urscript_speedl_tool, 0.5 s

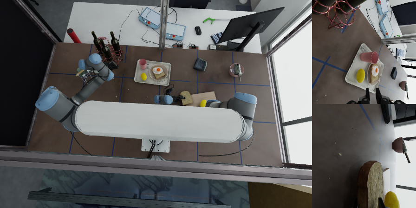R 288 1553 515, 87 45 17, 44 -89 9, 40. L -342 1301 731, 67 67 33, 60 -74 30, 17. Camera 1584, 1 96 28, 100 -1 0

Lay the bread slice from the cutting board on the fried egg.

speedl(in_tool([0.001, 0.021, -0.019, -0.36, 0.01, -0.01]), a=5) # right
rq_move(138) # right
speedl(in_tool([0.000, 0.000, 0.000, 0.00, 0.00, 0.00]), a=5) # left
rq_move(203) # left
